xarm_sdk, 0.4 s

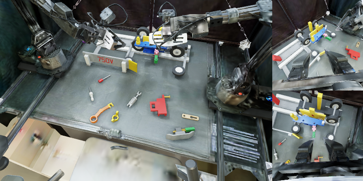R 68 -124 192, 53 15 -83, 27 -96 0, 31. L 51 73 202, 61 -58 -54, -68 -73 2, 48. Camera -563 -161 708, 57 15 -81, 25 -97 -1
right.set_servo_cartesian([68.0, -123.8, 191.8, 179.9, -33.6, 15.6])
right.set_gripper_position(442)
left.set_servo_cartesian([51.3, 73.2, 202.4, 177.9, -57.1, -41.0])
left.set_gripper_position(683)

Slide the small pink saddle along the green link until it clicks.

right.set_servo_cartesian([95.0, -93.7, 147.4, 178.4, -31.8, 9.0])
right.set_gripper_position(435)
left.set_servo_cartesian([50.0, 95.7, 182.4, 179.5, -55.2, -44.8])
left.set_gripper_position(690)
